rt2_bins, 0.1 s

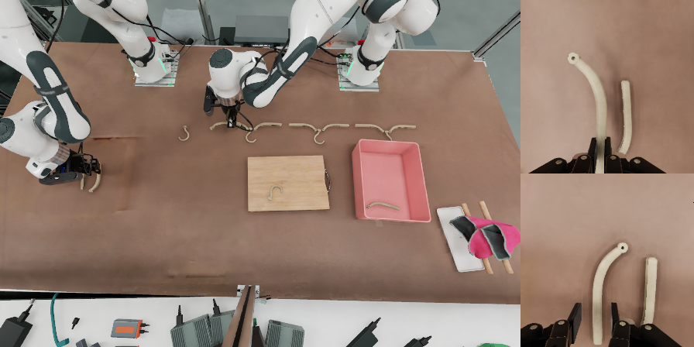R 543 -671 40, 0 0 -100, 19 -98 0, 35. L 321 -91 71, -1 -2 -100, -100 5 1, 11. Camera 839 27 932, -32 0 -95, -1 100 0

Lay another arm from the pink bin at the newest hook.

0 128 128 128 128 128 128 153 124 118 126 128 128 128 255
